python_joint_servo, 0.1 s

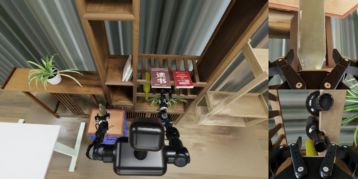R joints 40 5 55 17 38 24 9, 607 -232 -361, 99 -1 -11, -11 0 -99, 60. L joints -6 8 -68 -57 -127 -15 5, 435 385 -488, 83 24 -50, -28 96 1, 87. Camera -111 30 897, 52 2 -85, 5 -100 0
right.servo_j([0.698, 0.089, 0.964, 0.303, 0.667, 0.422, 0.149])
right.gripper.move(0.060)
left.servo_j([-0.100, 0.142, -1.190, -0.991, -2.211, -0.264, 0.085])
left.gripper.move(0.087)

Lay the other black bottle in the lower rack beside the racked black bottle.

right.servo_j([0.725, 0.101, 0.970, 0.255, 0.675, 0.415, 0.138])
right.gripper.move(0.081)
left.servo_j([-0.250, 0.088, -1.195, -0.717, -2.222, -0.178, 0.168])
